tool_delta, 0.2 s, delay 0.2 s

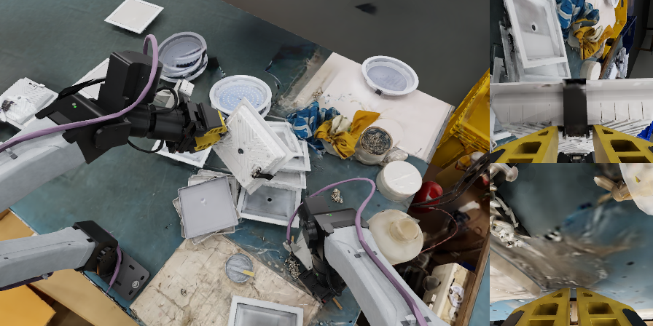R 178 679 36, 19 93 -32, 81 4 59, 4. L -53 474 307, 79 57 22, 53 -82 20, 24. Camera 689, 0 89 45, 100 0 0

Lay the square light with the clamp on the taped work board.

R506509485496508503516 L487565460451509515476
